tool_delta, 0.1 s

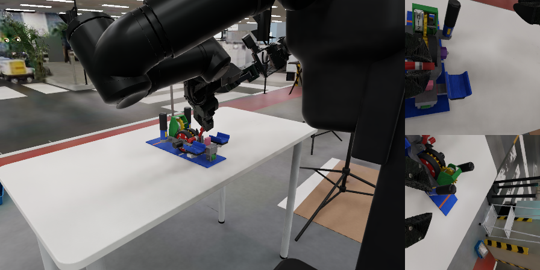R 60 194 1055, -86 51 -3, -4 0 100, 36. L 4 280 867, 2 75 66, 62 50 -60, 11. Camera 403, 0 34 94, 100 0 0

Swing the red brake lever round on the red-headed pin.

R500500500500500500501 L499491500488500492489
